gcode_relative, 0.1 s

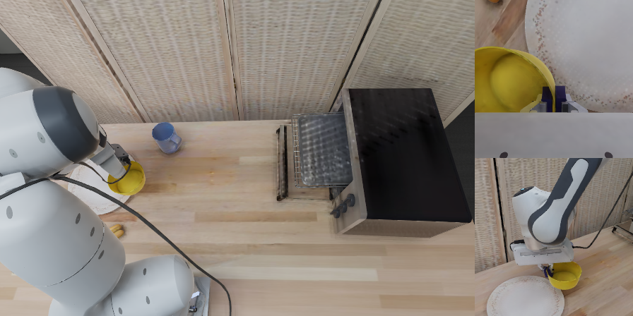R 383 232 94, -17 -18 -97, 67 70 -25, 3. Camera 0 -249 927, 46 8 -89, 4 -100 -7

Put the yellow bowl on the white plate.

G91 G1 X3.1 Y12.5 Z-0.4 A0.2 B-0.2 C0.0 S0.0
